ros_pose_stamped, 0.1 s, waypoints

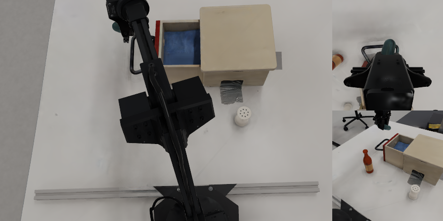R 387 138 130, 5 13 -99, 100 -4 4, 21. Camera -1 0 742, 32 9 -94, 3 -100 -9
pose: {position: {x: 0.3869, y: 0.1383, z: 0.1302}, orientation: {x: -0.719, y: -0.692, z: -0.064, w: 0.031}}
gripper: {position: 0.0208}

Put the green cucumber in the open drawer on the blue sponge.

pose: {position: {x: 0.3793, y: 0.0983, z: 0.1447}, orientation: {x: -0.742, y: -0.667, z: -0.059, w: 0.021}}
gripper: {position: 0.0000}
